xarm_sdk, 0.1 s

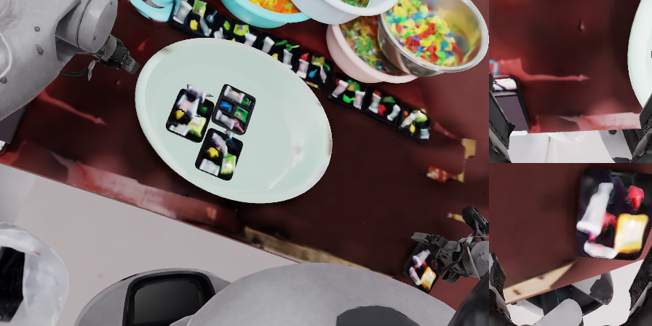R 123 -561 79, 13 -13 -98, -74 -68 -1, 120. L 540 208 181, 32 -14 -94, -41 -91 0, 120. Camera 145 198 858, 25 -34 -91, -9 -94 33
right.set_servo_cartesian([122.6, -561.0, 78.9, -179.6, -10.7, -47.5])
right.set_gripper_position(845)
left.set_servo_cartesian([540.5, 208.0, 181.0, 179.9, -20.2, -23.9])
left.set_gripper_position(846)

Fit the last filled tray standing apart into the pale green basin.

right.set_servo_cartesian([109.6, -574.5, 72.0, -180.2, -10.3, -48.2])
right.set_gripper_position(846)
left.set_servo_cartesian([540.5, 207.9, 181.1, 179.9, -20.2, -24.0])
left.set_gripper_position(849)
